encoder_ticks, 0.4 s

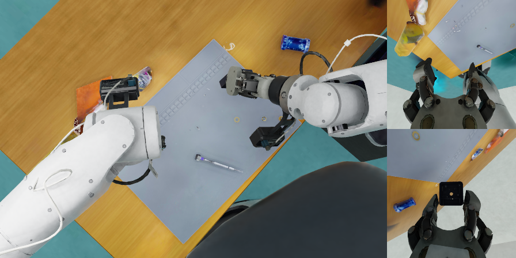R joints 4 -24 -39 -124 -121 -24 27, 383 -178 126, 59 32 -74, 28 78 57, 62. L joints 12 -60 -5 -106 20 54 -87, 351 77 177, 7 2 -100, -36 -93 -5, 80. Camera 211 28 1044, 14 -7 -99, -47 -88 0
2097,1771,1605,633,675,1780,2350,62,2179,1364,1993,839,2271,2661,1061,80

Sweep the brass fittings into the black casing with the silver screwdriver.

2022,1871,1591,562,749,1904,2438,21,2129,1227,2076,1027,2123,2588,1051,66
